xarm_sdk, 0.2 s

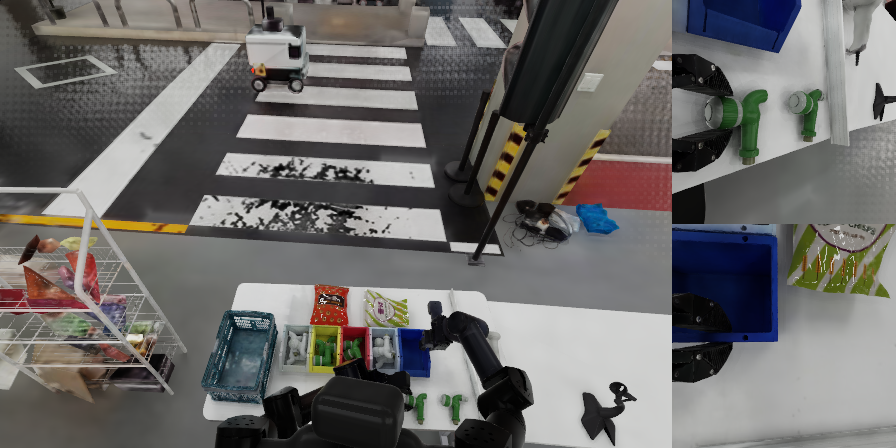R 496 -324 67, 18 0 -98, -2 -100 0, 10. L 307 -234 25, -6 -70 -71, -100 9 -1, 40. Camera -100 46 1386, 70 1 -72, 3 -100 1
right.set_servo_cartesian([496.4, -324.5, 66.9, 180.0, -10.2, -1.1])
right.set_gripper_position(88)
left.set_servo_cartesian([306.7, -233.6, 25.3, -179.5, -44.5, -95.7])
left.set_gripper_position(343)

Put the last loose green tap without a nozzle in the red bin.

right.set_servo_cartesian([496.4, -324.5, 66.9, 180.0, -10.1, -1.1])
right.set_gripper_position(0)
left.set_servo_cartesian([308.1, -233.0, 41.8, -179.2, -44.4, -96.0])
left.set_gripper_position(202)
